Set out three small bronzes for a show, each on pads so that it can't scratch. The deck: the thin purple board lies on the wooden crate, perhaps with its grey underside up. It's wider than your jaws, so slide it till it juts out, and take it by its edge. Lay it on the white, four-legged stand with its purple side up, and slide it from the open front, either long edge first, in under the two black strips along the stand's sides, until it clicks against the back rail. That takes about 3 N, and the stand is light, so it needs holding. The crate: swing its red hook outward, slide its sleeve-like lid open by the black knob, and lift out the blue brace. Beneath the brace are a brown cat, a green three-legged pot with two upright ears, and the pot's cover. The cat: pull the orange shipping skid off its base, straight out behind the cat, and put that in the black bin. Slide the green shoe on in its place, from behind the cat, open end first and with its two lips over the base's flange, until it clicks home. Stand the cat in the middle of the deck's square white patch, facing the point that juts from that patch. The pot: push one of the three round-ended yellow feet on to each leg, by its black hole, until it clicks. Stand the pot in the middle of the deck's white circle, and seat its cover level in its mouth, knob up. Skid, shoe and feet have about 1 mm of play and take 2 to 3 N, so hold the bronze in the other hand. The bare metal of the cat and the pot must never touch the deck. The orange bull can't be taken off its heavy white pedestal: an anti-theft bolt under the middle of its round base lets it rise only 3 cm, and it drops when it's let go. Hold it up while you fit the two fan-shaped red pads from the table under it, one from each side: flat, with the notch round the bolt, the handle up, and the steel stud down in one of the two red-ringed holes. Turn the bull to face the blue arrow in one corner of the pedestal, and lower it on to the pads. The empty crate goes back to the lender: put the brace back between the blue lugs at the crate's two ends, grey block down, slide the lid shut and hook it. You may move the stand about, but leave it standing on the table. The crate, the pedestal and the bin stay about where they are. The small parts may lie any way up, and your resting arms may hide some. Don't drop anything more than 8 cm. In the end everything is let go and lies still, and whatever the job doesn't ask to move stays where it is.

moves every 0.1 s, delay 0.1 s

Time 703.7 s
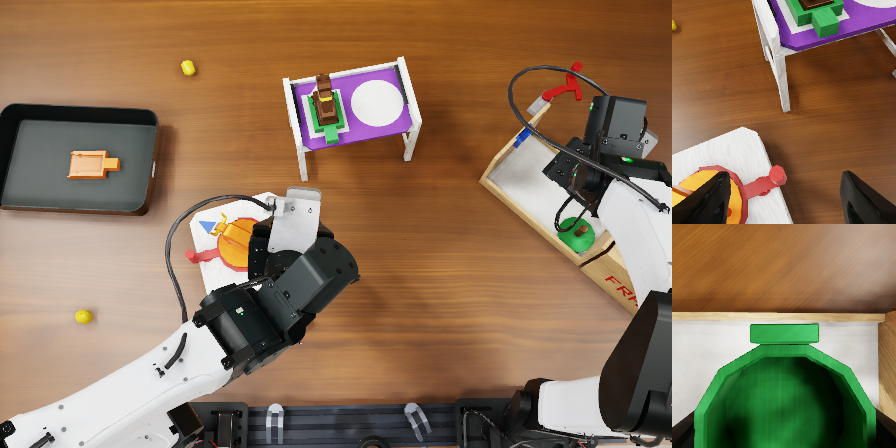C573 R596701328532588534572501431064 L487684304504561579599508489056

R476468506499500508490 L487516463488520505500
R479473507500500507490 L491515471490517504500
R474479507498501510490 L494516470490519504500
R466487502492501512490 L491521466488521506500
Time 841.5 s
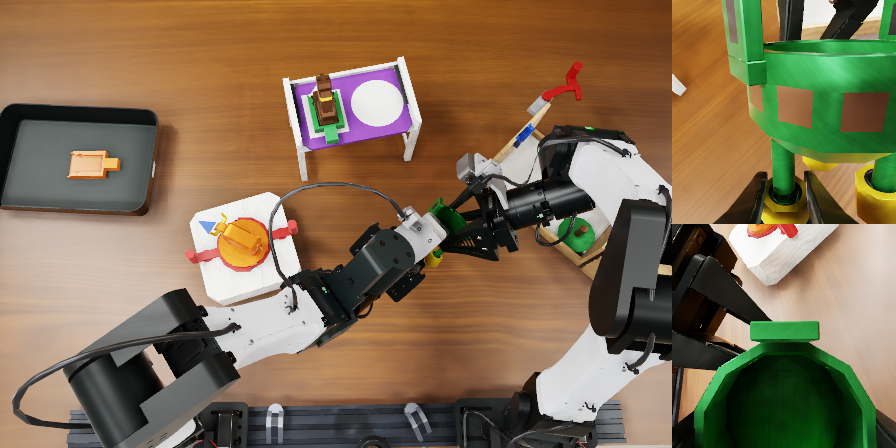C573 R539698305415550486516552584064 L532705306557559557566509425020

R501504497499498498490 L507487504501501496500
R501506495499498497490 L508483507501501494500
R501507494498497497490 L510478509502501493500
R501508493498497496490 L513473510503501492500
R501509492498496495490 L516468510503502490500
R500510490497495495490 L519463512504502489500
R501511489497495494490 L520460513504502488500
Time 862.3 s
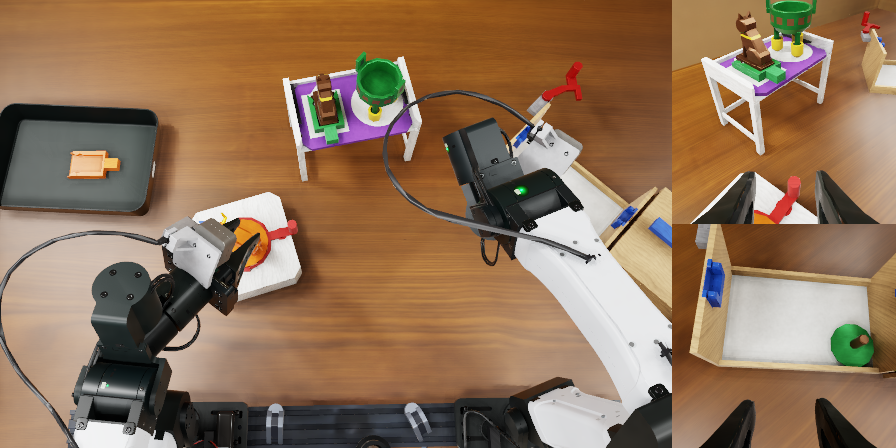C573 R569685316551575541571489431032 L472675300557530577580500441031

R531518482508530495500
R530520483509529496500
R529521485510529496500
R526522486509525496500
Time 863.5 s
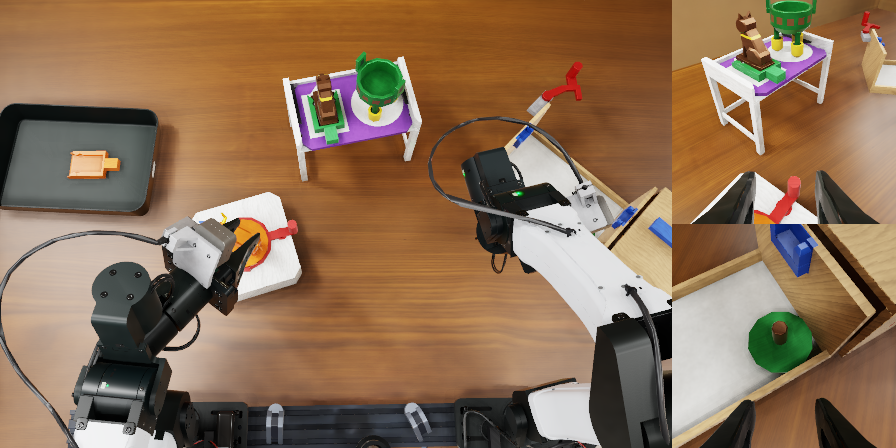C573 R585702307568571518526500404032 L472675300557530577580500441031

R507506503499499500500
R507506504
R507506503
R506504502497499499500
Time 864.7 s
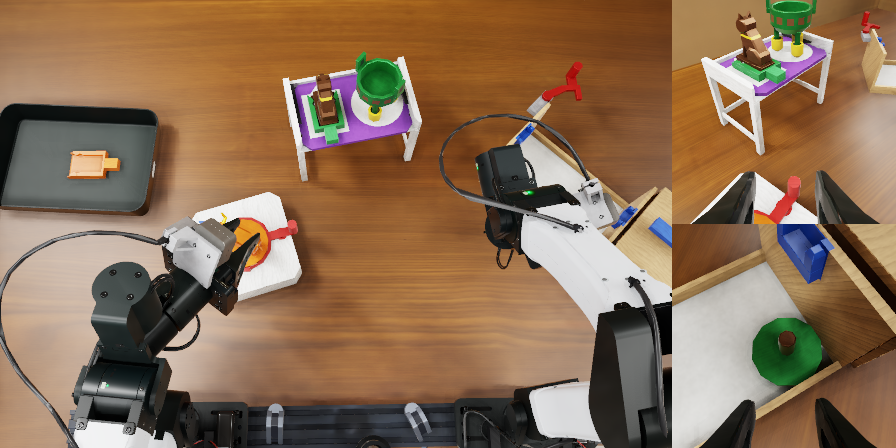C573 R587705309566572518527500404032 L472675300557530577580500441031

hold
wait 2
R503501500
R505504500499500498500
R510508501
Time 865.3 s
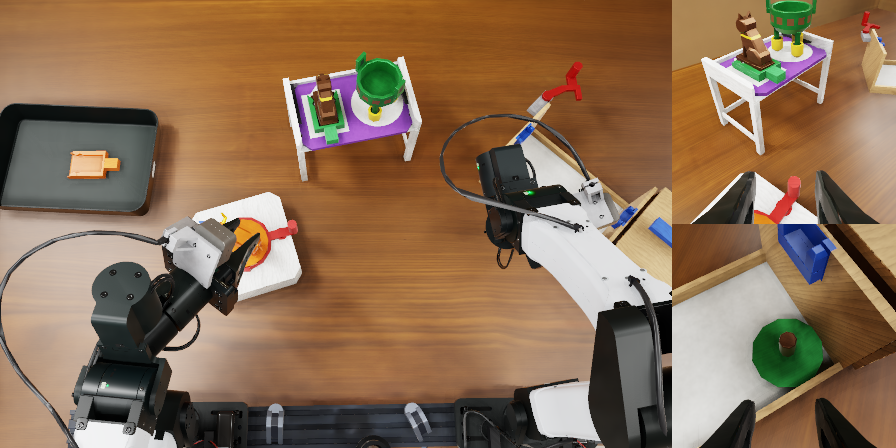C573 R588706309567572518527500404032 L472675300557530577580500441031

R513511501
R516513501
R516514501
R515513501498498498500
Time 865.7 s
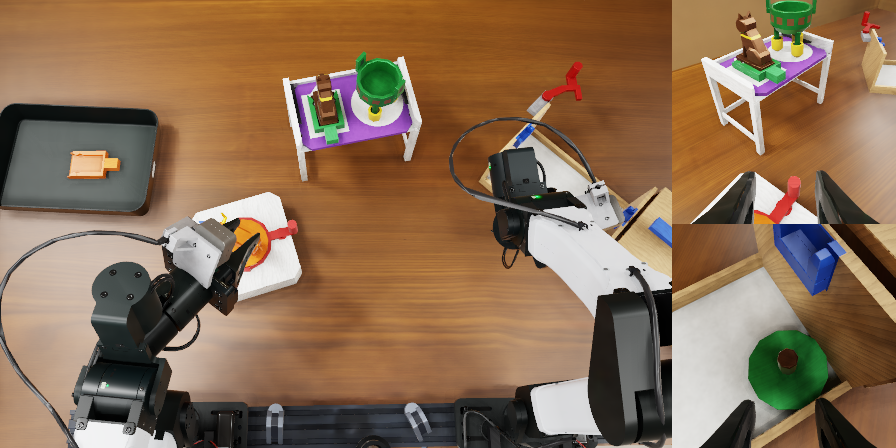C573 R592710310567572519525501403032 L472675300557530577580500441031

R513513500497498498500
R511511500497498499500
R510510501497498499500
R508508502
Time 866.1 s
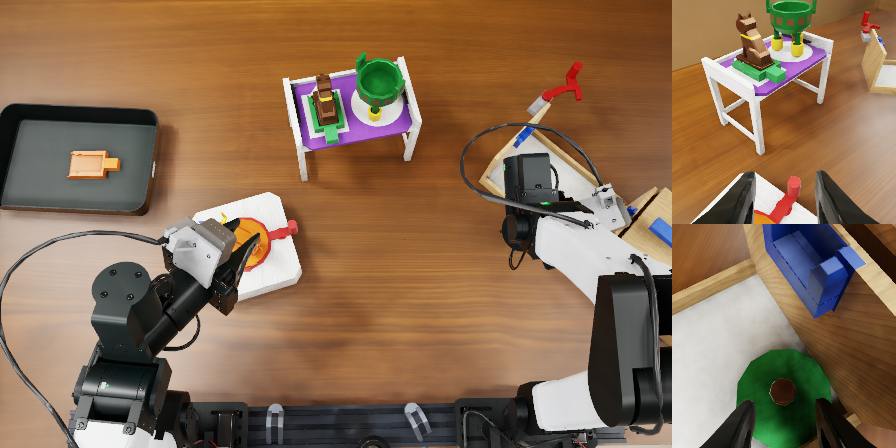C573 R597714311568571518526500403032 L472675300557530577580500441031

R506508501
R504506500
R502505500
R500502501500499501500
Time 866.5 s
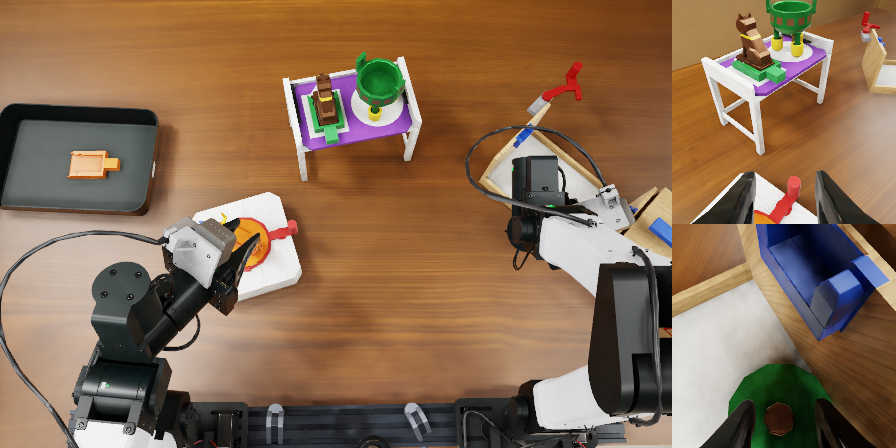C573 R599716311569570518526499404032 L472675300557530577580500441031

R499501502
R498500502
R498500502
R498500502
R498500502
R498500502501500502473
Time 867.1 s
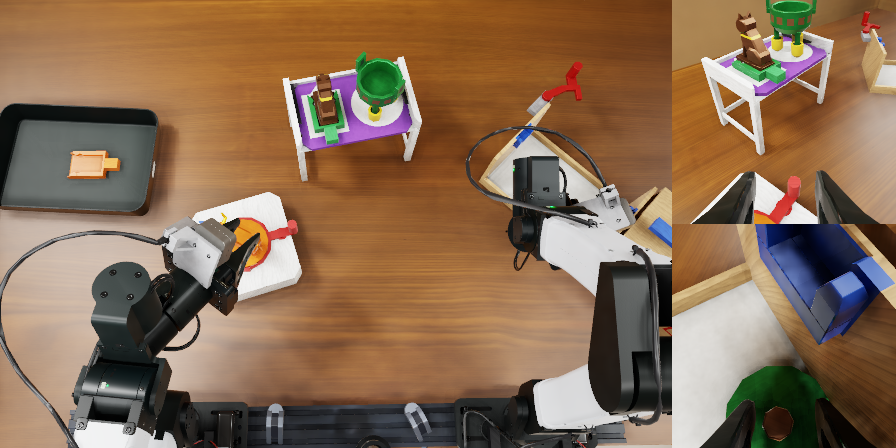C573 R600716311569570518527498404032 L472675300557530577580500441031

R498500502501500502473
R499500501501500501490
R499500500500500501493
R499500499500500501493
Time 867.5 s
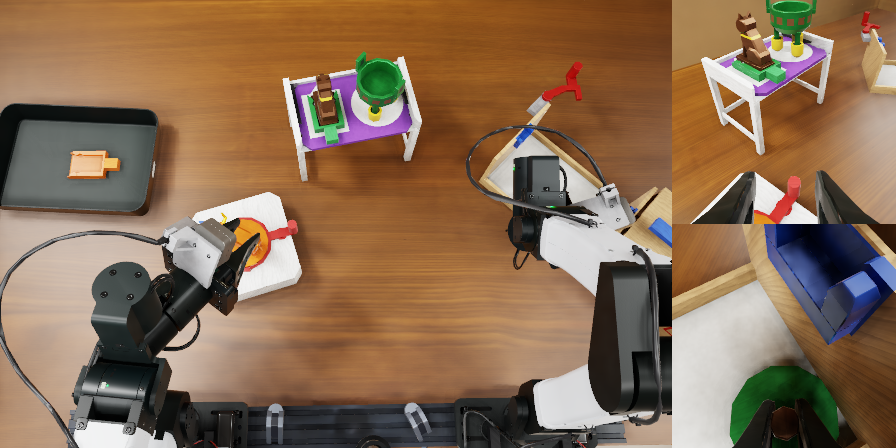C573 R599716312568570519527500404013 L472675300557530577580500441031

R499500500500500501493
R499487506503500501490
R499474511506500501490
R499473508505500501490
R499477505503500500490
R500483503502500499490
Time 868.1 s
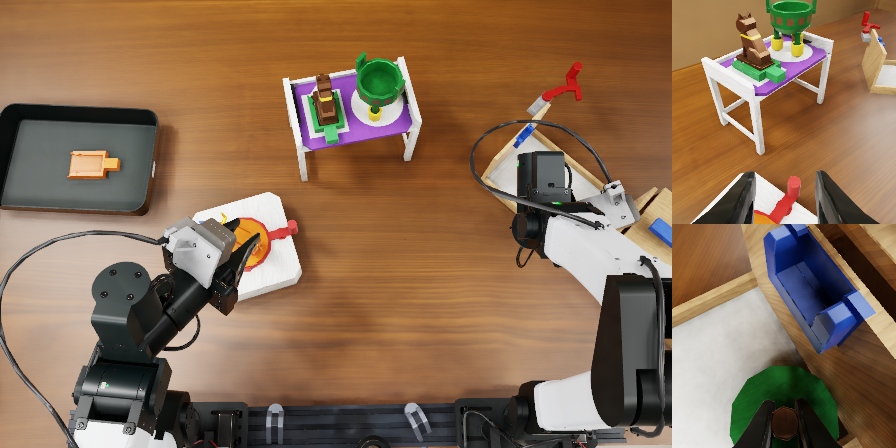C573 R599713311567572518527499404013 L472675300557530577580500441031

R501485503502501498490
R502485504503501498490
R503486505503501497490
R503486505504501496490
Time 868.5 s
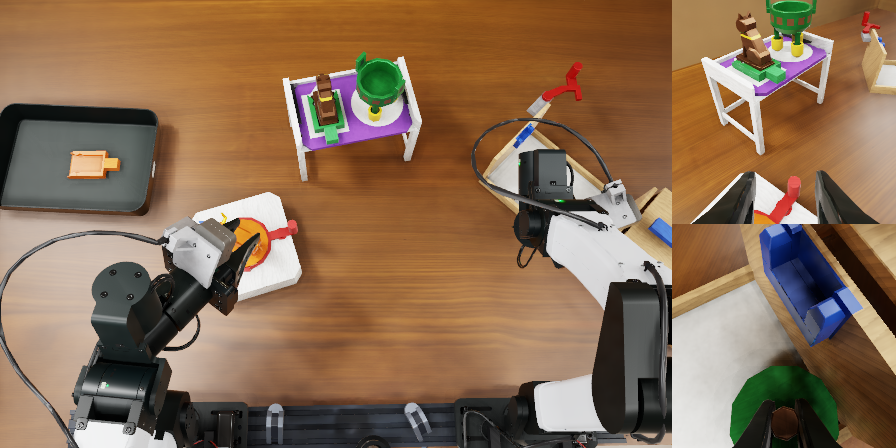C573 R598712311565574517528498404013 L472675300557530577580500441031

R504486506504501496490
R504487505504501496490
R504487505504501496490
R504487505503501496490
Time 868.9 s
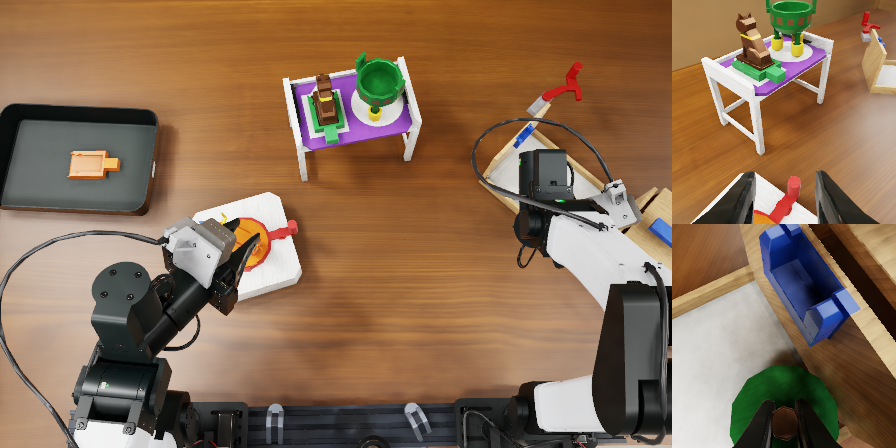C573 R598712311565574517528498404013 L472675300557530577580500441031

R503490505503501497490
R502493504502501497490
R501497502
hold
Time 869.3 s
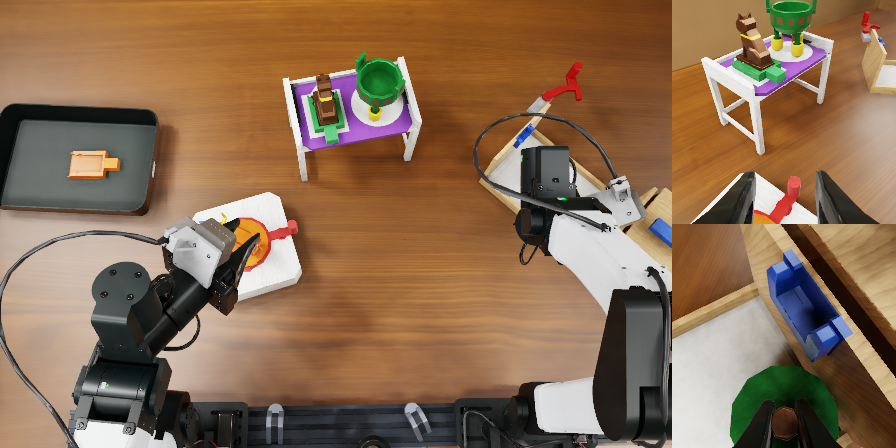C573 R599709312568571518527500404013 L472675300557530577580500441031

hold
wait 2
R493497504500496500490
R485493507500491500490
R478485511500486500490
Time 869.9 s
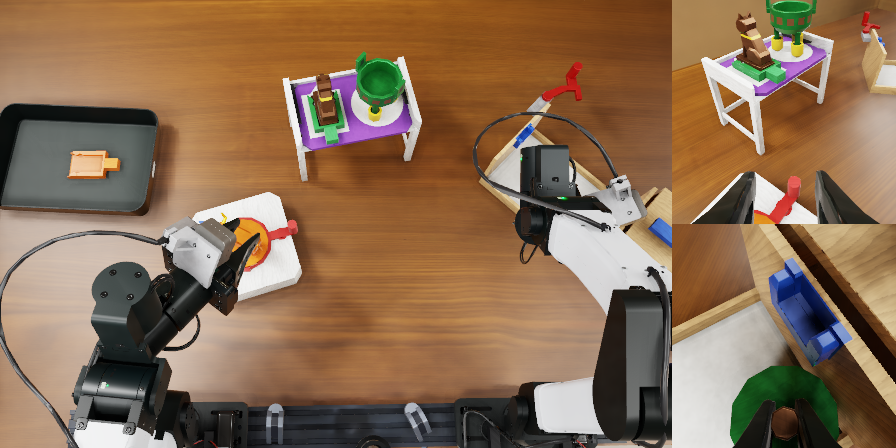C573 R599708312568570519527500404013 L472675300557530577580500441031

R473479514500482501490
R470474516500478501490
R466471518499475502490
R463471519498472502490
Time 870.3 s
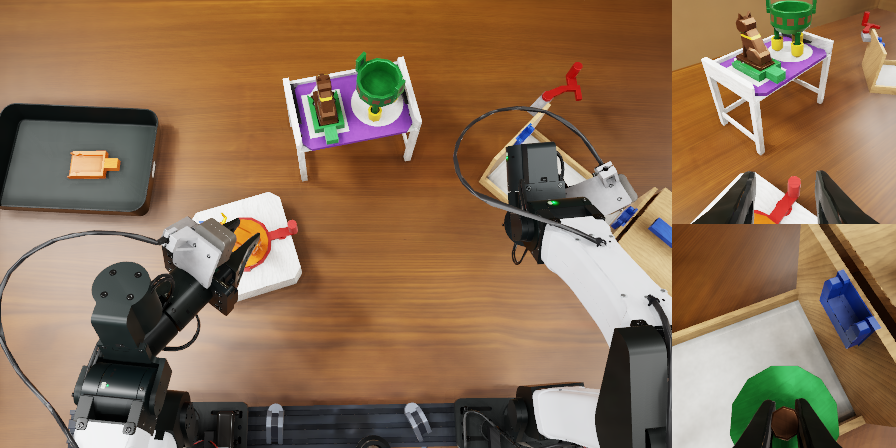C573 R592700315566568531542501409013 L472675300557530577580500441031

R461471520497471502490
R459473519496470502490
R458473519496469502490
R458473519497469503490
